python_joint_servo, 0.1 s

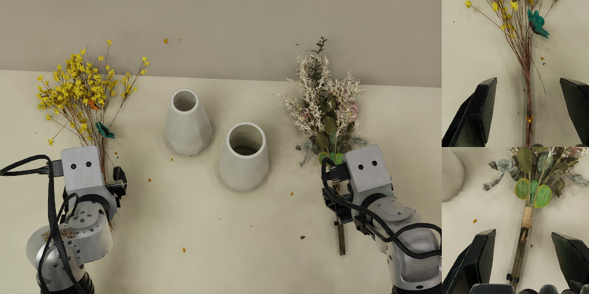R joints -38 -44 -2 -9 45 83 9, 338 -189 55, 54 26 -80, 34 -94 -7, 49. L joints -37 9 22 -21 -62 92 64, 343 181 53, 72 14 -68, 21 -98 2, 54. Camera 70 -18 918, 35 2 -94, 5 -100 0
right.servo_j([-0.670, -0.763, -0.029, -0.166, 0.792, 1.456, 0.154])
right.gripper.move(0.049)
left.servo_j([-0.646, 0.165, 0.385, -0.359, -1.077, 1.607, 1.119])
left.gripper.move(0.054)

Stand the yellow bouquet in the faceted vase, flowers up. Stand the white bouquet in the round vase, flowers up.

right.servo_j([-0.770, -0.679, 0.065, 0.011, 0.722, 1.461, 0.088])
right.gripper.move(0.042)
left.servo_j([-0.838, 0.200, 0.422, 0.038, -1.138, 1.591, 1.258])
left.gripper.move(0.046)
